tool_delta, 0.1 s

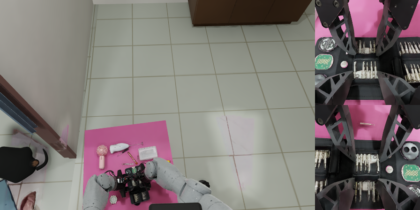R -75 1408 264, -40 91 -9, -25 -2 97, 34. L -121 1410 252, 60 79 15, 25 0 -97, 35. Camera 1424, 2 88 48, 100 -2 0

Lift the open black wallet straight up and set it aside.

R503501493500500500466 L505500494500500500465
